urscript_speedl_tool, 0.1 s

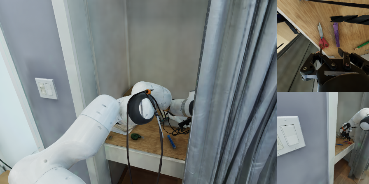R 379 700 705, 19 93 -32, 80 4 60, 69. Camera 761, -1 42 91, 100 2 0

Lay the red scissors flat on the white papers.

speedl(in_tool([-0.028, -0.025, 0.014, 0.09, -0.13, 0.25]), a=5)
rq_move(32)
